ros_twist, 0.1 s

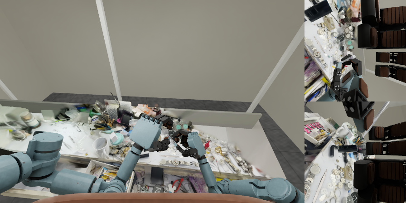R 435 -107 220, 13 84 -52, -98 1 -21, 6, tips -72 -83 98, -69 -98 103, -45 -104 98, -14 -81 61, 5 -92 53. L 399 -64 345, 27 -56 -78, 90 -14 42, 34, tips -73 78 104, -74 120 110, -52 134 110, -12 83 62, 8 92 53. Base. Camera 57 0 794, 78 1 -63, 1 -100 -1

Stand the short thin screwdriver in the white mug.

right_twist: {linear: {x: -0.034, y: 0.023, z: 0.028}, angular: {x: 0.21, y: 0.22, z: 0.58}}
right_gripper: {position: 0.005}
right_thumb: {thumb_x: 0.000, thumb_y: 0.000, thumb_z: 0.000}
right_index: {index_x: 0.000, index_y: 0.000, index_z: 0.000}
right_middle: {middle_x: 0.000, middle_y: 0.000, middle_z: 0.000}
right_ring: {ring_x: 0.000, ring_y: 0.000, ring_z: 0.000}
right_little: {little_x: 0.000, little_y: 0.000, little_z: 0.000}
left_twist: {linear: {x: 0.000, y: 0.000, z: 0.000}, angular: {x: 0.00, y: 0.00, z: 0.00}}
left_gripper: {position: 0.036}
left_thumb: {thumb_x: 0.000, thumb_y: 0.000, thumb_z: 0.000}
left_index: {index_x: 0.000, index_y: 0.000, index_z: 0.000}
left_middle: {middle_x: 0.000, middle_y: 0.000, middle_z: 0.000}
left_ring: {ring_x: 0.000, ring_y: 0.000, ring_z: 0.000}
left_little: {little_x: 0.000, little_y: 0.000, little_z: 0.000}
cmd_vel: {linear: {x: 0.000, y: 0.000}, angular: {z: 0.00}}
